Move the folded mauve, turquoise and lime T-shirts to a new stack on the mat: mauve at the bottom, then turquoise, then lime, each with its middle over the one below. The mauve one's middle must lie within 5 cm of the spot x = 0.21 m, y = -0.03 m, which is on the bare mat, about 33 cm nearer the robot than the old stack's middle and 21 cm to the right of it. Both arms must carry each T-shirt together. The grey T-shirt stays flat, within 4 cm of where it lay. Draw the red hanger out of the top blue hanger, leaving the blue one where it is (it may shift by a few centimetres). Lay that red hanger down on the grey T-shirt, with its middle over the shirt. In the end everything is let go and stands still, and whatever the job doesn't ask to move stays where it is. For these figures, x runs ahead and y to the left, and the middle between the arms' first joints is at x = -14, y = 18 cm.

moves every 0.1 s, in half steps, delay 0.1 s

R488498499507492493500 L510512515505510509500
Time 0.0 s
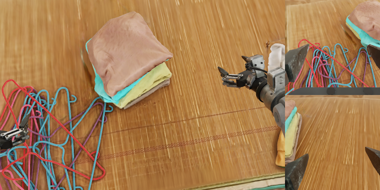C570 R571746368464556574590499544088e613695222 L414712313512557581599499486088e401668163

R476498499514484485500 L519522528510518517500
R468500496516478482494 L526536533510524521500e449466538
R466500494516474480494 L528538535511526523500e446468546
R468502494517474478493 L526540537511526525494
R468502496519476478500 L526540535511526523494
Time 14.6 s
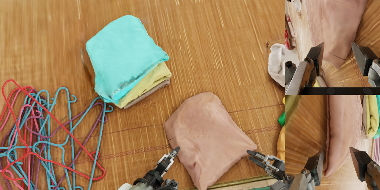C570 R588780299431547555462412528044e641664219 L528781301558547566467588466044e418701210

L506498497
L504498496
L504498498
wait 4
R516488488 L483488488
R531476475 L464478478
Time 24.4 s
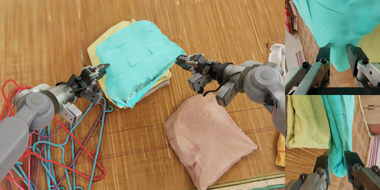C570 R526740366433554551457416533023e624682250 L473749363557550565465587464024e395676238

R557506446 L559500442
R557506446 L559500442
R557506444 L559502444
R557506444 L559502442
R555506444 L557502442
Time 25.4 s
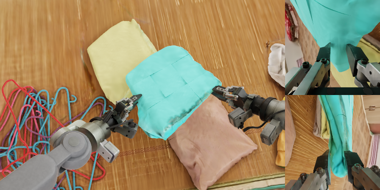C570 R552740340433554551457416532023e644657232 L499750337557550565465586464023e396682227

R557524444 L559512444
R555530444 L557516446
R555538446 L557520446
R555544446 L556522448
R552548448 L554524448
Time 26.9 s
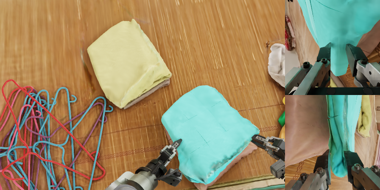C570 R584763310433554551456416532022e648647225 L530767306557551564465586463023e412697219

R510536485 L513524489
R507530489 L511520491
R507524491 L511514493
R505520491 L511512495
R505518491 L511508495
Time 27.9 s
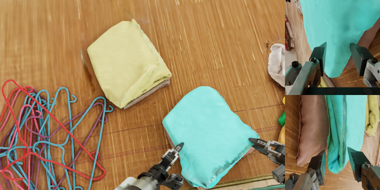C570 R587770307434555551456416532039e646652222 L531773304557551565465586463040e415699217

R497504492 L509492495
R497504492 L510494497
R497504494 L510494497
R497504494 L510494497
R496502496 L510496497
R498502496 L508496497
R498502496 L506496497
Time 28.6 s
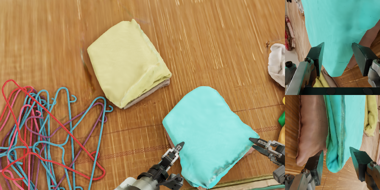C570 R587770307434555551456416532044e647651222 L531772304557550565465586464044e415698217

L504498498
hold
hold
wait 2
R516488488 L481490488
R531476477 L464478478
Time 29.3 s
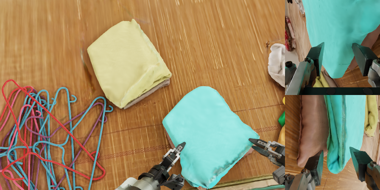C570 R587770306434554551457416533044e647650223 L532771303558550565465587464044e414698216

R531464479 L452468495
R517454488 L454458517
R498450500 L451454539
R487452507 L448458546
R471460521 L446468548
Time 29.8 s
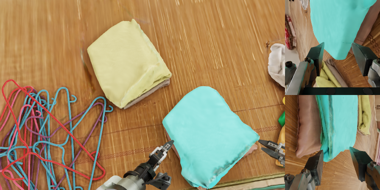C570 R591760303434554552457416533044e650638227 L521764304558550564465586464044e404692215

R462468530 L442476548
R451472541 L440486546
R446476550500498498500 L442490546
R441480556 L442496546
R439480555500500498500 L438500545500498502500
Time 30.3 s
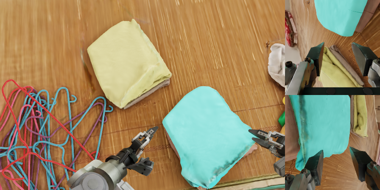C570 R582755311435557550455418534044e650635230 L508760314559550564466587464044e398685217

R441484556 L438500545
R439484557500500498500 L438498545500498504500
R441490558498500496505 L438500545
R439490557498500496505 L438500545498500504500
R439490555496500496506 L436502545498500504506
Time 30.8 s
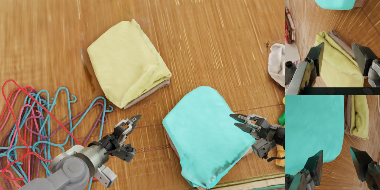C570 R569754323437561548451421537046e648646229 L495760323558551563465586463044e394681219

R437492555496500496500 L436500547500498504506e492490503
R439490557499500494500 L438502545500498502506e494492503
R439492557499500494500 L439502543
R437490557498500496500 L434502545498498504500
R439490557496500496500 L434500547
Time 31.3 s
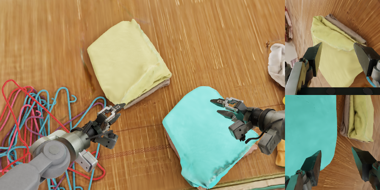C570 R555755335442568545446426541050e642661232 L482760333558553562463585461051e391678221

R441494556497500494506 L436498547
R443494558497500494506 L434502545500498504500
R443496556496500496507 L434502545498498504506
R443494558496500496500 L436500545498498504506
R443496556497500494500 L434500545500496504506
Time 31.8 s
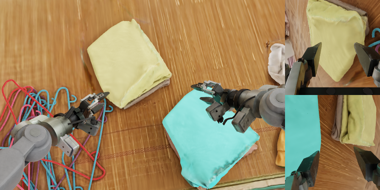C570 R542755345446573542442431544056e633674240 L470761341557555560462583460052e390676225

R443496556497502494500 L436502545
R443500556497502494500 L442506548498498502500
R443504554497500494500 L446510552
R448512552498500496505 L459518562
R452520549500500498505 L466530565
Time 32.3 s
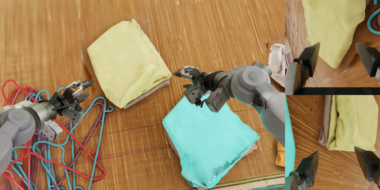C570 R527757358450578538438437547059e618685254 L456763353556557560461582458057e392675232

R464528536 L481534560
R473524525 L486534549
R482520520 L492530537
R490512513 L492518521
R493510511 L490514517
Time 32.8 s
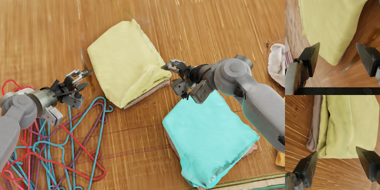C570 R519762365451578538438438548063e609689261 L454769365556557560461582459057e400680242

R493510511 L494514519
R491508511 L500514520
R493506511 L496512516
R495506509 L492512513
R495506509 L494510513
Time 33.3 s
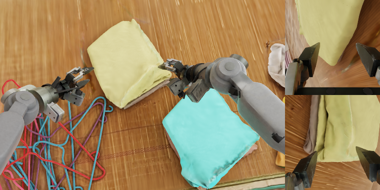C570 R517765367451578538438438548063e606690263 L454772368556557560461582458058e403681246

R495508507 L498508514
R495506509 L496508514e506492521
R497504506 L495506509e500490516
R499500506 L494504503
R502498504 L496502502
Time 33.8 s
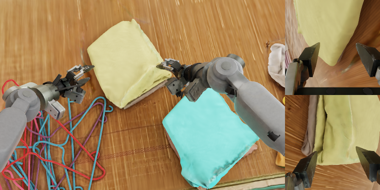C570 R516766368451578538438438548063e604690264 L454774371556557560461582458058e406680250

R502498504
R502498502
R502498502
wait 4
R495520506 L513510510500500502500
R489542509 L528522519
R483544508 L537520526
R481534508 L529518527
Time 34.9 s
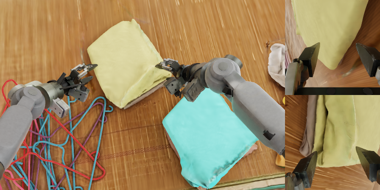C570 R515771369451578539438438547063e602691265 L458777374555558560460582458058e409681253

R487518509498500500485 L510512519500498502489
R494512501498500500485 L499512508500498502489
R502508498500500500469 L494510497500500502472
R505508494500500500476 L493510493500500500478
R507510493500500500460 L495508491500500500467
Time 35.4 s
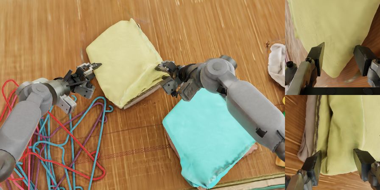C570 R513774371451578538438438547048e599692267 L460779377554558561460581458038e414683257

R507512489498500500463 L497508490500500500477
R507510489498500500460 L497506492500500500475e496492504
R509508491498500498460 L497504494498500500476e493492505
R507500493498500498460 L496496496498502502476
R507494493 L496486498500502500477
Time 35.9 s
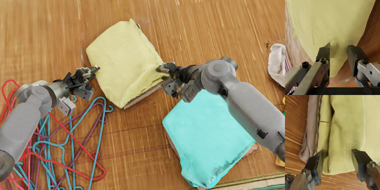C570 R513774370451578539438437547043e600692266 L460780376554558561460581458024e413682257

R507462495 L498454500
R506434499 L500428500
R506410505 L501402506
R506404505 L505394507502500498479
R503408506 L507400507502500498480
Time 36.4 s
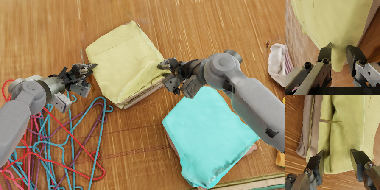C570 R514761368451579537437439548040e604690266 L459768374554559560460581457021e404677252

R503416506 L507406507504502498481
R504450504 L506442503504502500481
R502480504 L506474503
L506494501
L504498500
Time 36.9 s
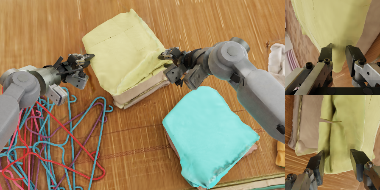C570 R514748369451579538437438547040e607687267 L459754375554558561459581458019e397672249

L504498498
L504498498
hold
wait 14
R516496482 L516496484
R532492465 L534492466
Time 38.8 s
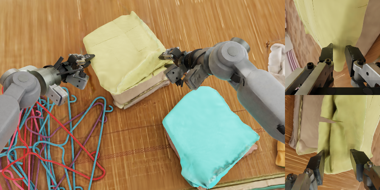C570 R515748369451579538437438548039e608686266 L459753375554558561459581458018e397672248

R546490451 L550490451
R548488447 L553490446
R549490445 L555490444
R549492445 L555492444
R551494443 L555496442
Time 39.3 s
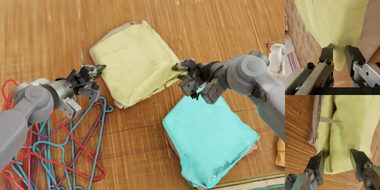C570 R526746357451579538438438548039e620682256 L470751364554558561459581458018e394673242

R551496443 L555498442
R551498443 L555500440
R551500441 L557500440
R551500441 L557502440
R551500441 L555502440
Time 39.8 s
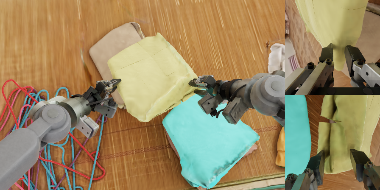C570 R538745344451579538438438548039e633673245 L483750350553558561460581458017e392674236

R549500441 L555502440e507518475
R551500441 L555502440e509520475
R551502441 L557500440
R553502442 L559496442
R553504440 L559502440
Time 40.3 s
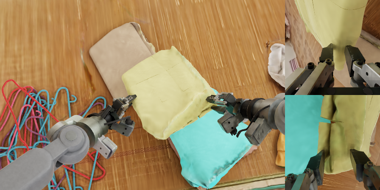C570 R551745331451578539438438548039e644656236 L495750337553558562459581458017e394678231

R553506440 L559506438
R551510439 L557510438
R551514437 L557512438
R551518437 L557514440
R552520435 L557518438
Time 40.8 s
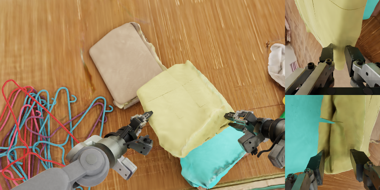C570 R562746319451578539439437548039e650633236 L507751325553558562459581459017e396682228

R550524435 L555522438
R550528435 L555524438
R547532441 L553526444
R542530448 L546526451e529530479
R528522463 L534524464e522524480
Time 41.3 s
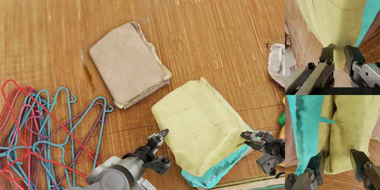C570 R575752305452578539438438548039e649615246 L520756311554558561459581459017e402688225

R515524476 L523528474
R508526485 L516528486
R504524486 L510532485
R501518490 L507526489
R501516494 L507522491
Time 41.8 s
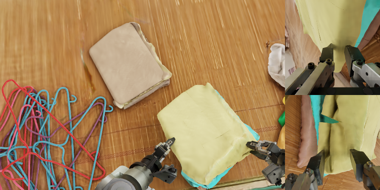C570 R580758300452579538437439548039e650618244 L524762306554558561460582458017e406692222

R501514494 L507518491
R498508496 L505516493
R498500496 L503508492498500500514
R498494496 L499500492498500500507e502502486
R498490496500498502521 L499494492500500500527e500502484
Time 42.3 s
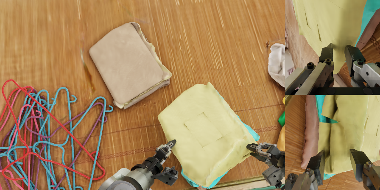C570 R581760299452579538437439548039e650621242 L525765306554558561460582458018e407693222

R501488494500498500521 L495494493500500500521
R500492496500498500519 L494500495500500502516
R498498498500498500507 L492506499500500502505
L494508499
L494508499
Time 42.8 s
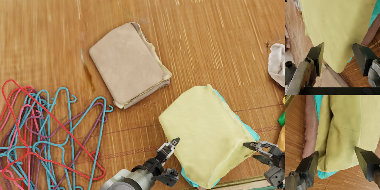C570 R581758298451579538437438548059e650618244 L526762304555557561460582459044e407693220

L492510499
L492510499
L492508499
L496504498
hold
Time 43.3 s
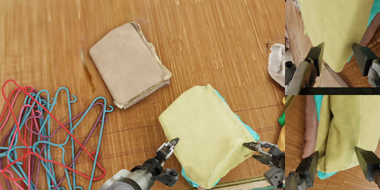C570 R581759298451579538437438547059e649617245 L525763304555557561460582459044e407693220

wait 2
R517488488 L481492488
R533478476 L465482476
R538472466 L446476478
R532470467 L444474483
R525468475 L432480494
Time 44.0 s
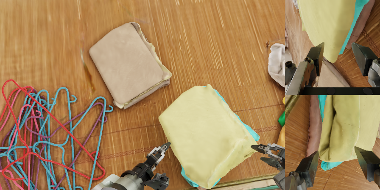C570 R585755296451578539438437547059e647610250 L519761301554558560459581458044e401689217

R521470478 L434482496500498502500
R516474486 L432488500499498506500
R514478487 L434490500499498508500
R507486493 L431498502498496514500
R505492494 L431500504498494516500
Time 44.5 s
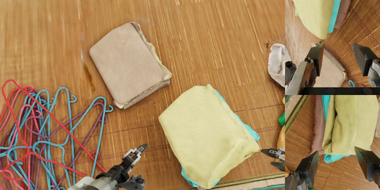C570 R590748291451579538437438547059e642600258 L498760299550562560456578456044e390677211

R500494498 L435502507498494518500e483478486
L431506508498494520500e487480488
L433506506496494520495
L431506504496494522495
L433504508498494520494
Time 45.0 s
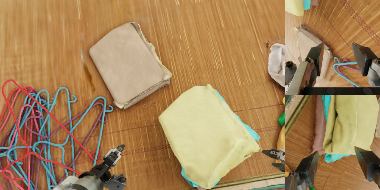C570 R590747290451579537437438547059e642599258 L480763299534572560445567450042e386671209

L435504509498494520500
L431506506498494520500
L433506506498494520500
L431510506498494520495e497494490
L433510508498496520495e499498490
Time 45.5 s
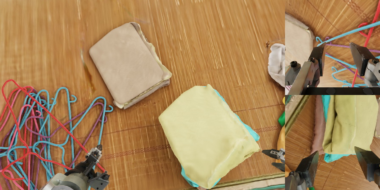C570 R590747291451579538437438547059e642598258 L463765300517579559437554445038e383667209

L437516509496496516500
L447518510499496512500
L456516511499498508500
L475508507
L481506510
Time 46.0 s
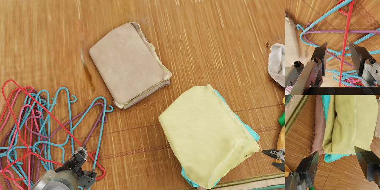C570 R590747291451579538437438547059e642598258 L450770301506582557432546442034e383666208

L483508512502498502500
L477510511
L485508510
L489506509
L489506509
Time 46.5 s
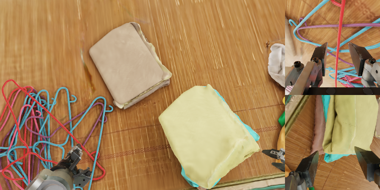C570 R590747291451579538437438547059e642598258 L446772302505582557432545442034e382666208

L487506511
L487506511
L491502507
L495498506
L500498504
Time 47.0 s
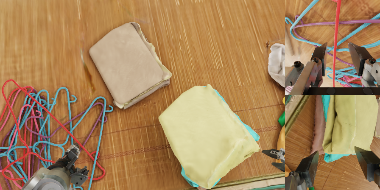C570 R590747291451579538437438547059e642598258 L443774303505582558432545442034e382666208

L500498504
L500498504
L500498504
L500498504
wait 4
L500516514
L501534530500502502500
L500544538500502502494
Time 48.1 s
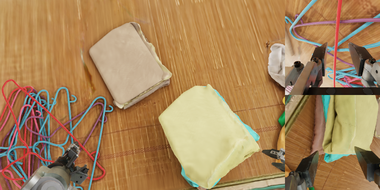C570 R590747291451579538437438547059e642598258 L443775306505582558432545442034e383667209

L496544536500500502494
L496532522500500502488
L497520512500500502491
L500510502500500500484
L502506498500500500488
